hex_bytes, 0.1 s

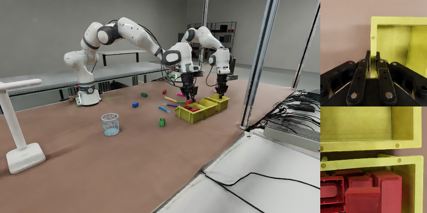R 193 380 985, 17 96 -21, 58 -27 -76, 31. L 465 433 1186, 4 99 -16, -79 -7 -61, 10. Camera 505, 0 40 92, 100 0 0

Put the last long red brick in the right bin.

81380685B800800800FF2800800800800800800FEA
